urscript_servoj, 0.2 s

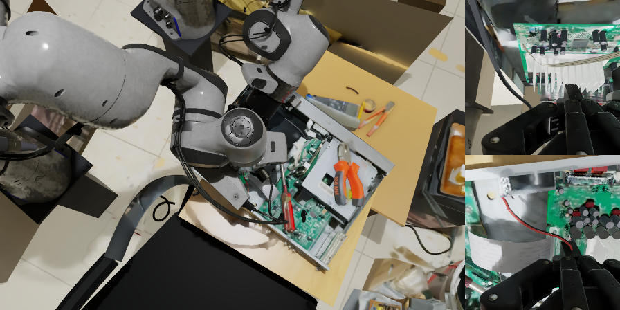R joints 35 20 4 -134 6 158 -51, 411 35 32, 2 9 -100, -99 11 -1, 3. L joints -111 -51 110 -158 0 170 98, 348 57 59, -9 -74 -66, 99 -11 0, 1. Camera 526 -175 959, -17 22 -96, 79 61 0
servoj([0.6171, 0.3525, 0.0631, -2.3407, 0.1001, 2.7580, -0.8926]) # right
rq_move(246) # right
servoj([-1.9377, -0.8973, 1.9141, -2.7617, 0.0078, 2.9617, 1.7186]) # left
rq_move(253) # left

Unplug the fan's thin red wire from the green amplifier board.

servoj([0.6173, 0.3298, 0.0622, -2.3405, 0.0988, 2.7310, -0.8904]) # right
rq_move(255) # right
servoj([-1.9435, -0.8968, 1.9239, -2.7605, 0.0122, 2.9655, 1.7259]) # left
rq_move(255) # left
